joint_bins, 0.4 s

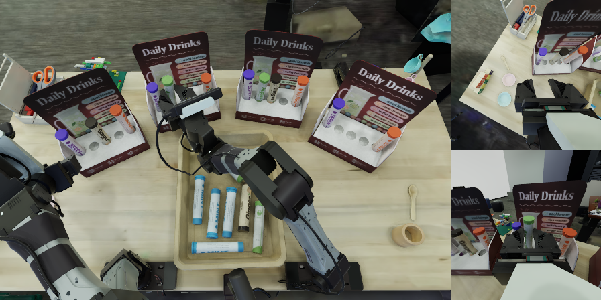R joints 45 134 82 54 15 2, 511 181 161, 87 49 3, 49 -87 -5, 27. L joints 47 58 54 -42 14 15, 243 439 202, 63 31 -71, 44 -90 0, 50. Camera -13 3 844, 43 1 -90, 0 -100 -2

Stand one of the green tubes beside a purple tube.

127 137 137 132 128 126 28 128 128 128 128 128 128 137
